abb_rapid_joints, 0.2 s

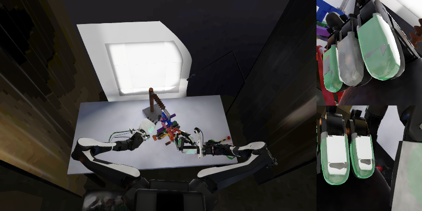R joints -57 -32 32 121 -64 39, 302 -70 276, 75 44 -50, 52 -86 2, 13, tips 45 96 72, 49 57 76, 24 79 11, 36 79 -5, 51 78 -21. L joints 40 -42 29 -35 -41 113, 373 116 164, 18 -39 -90, 84 -42 35, 57, tips 19 -117 70, 20 -32 74, 16 -78 7, 32 -76 -5, 50 -74 -17. Camera -192 45 1306, 56 2 -83, 3 -100 0
T_ROB_R: MoveAbsJ [-56.7,-31.6,32.3,121.3,-64.5,38.9], vmax, fine, tool0;
T_ROB_R: g_MoveTo 12.9;
T_ROB_R: Set_thumb [45.1,96.3,71.5];
T_ROB_R: Set_index [48.9,57.1,75.6];
T_ROB_R: Set_middle [24.3,78.9,10.7];
T_ROB_R: Set_ring [36.1,79.1,-5.5];
T_ROB_R: Set_little [50.8,77.7,-20.7];
T_ROB_L: MoveAbsJ [40.0,-42.1,29.4,-34.9,-41.0,113.2], vmax, fine, tool0;
T_ROB_L: g_MoveTo 57.1;
T_ROB_L: Set_thumb [18.9,-116.7,69.6];
T_ROB_L: Set_index [20.4,-32.0,73.5];
T_ROB_L: Set_middle [15.9,-77.6,7.1];
T_ROB_L: Set_ring [32.4,-76.4,-5.2];
T_ROB_L: Set_little [49.5,-74.3,-17.5];

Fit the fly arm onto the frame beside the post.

T_ROB_R: MoveAbsJ [-57.9,-33.4,33.3,121.9,-64.7,37.0], vmax, fine, tool0;
T_ROB_R: g_MoveTo 0.0;
T_ROB_R: Set_thumb [45.1,96.8,71.7];
T_ROB_R: Set_index [49.0,56.6,75.8];
T_ROB_L: g_MoveTo 54.5;
T_ROB_L: Set_thumb [18.8,-117.1,69.6];
T_ROB_L: Set_index [20.4,-31.6,73.6];
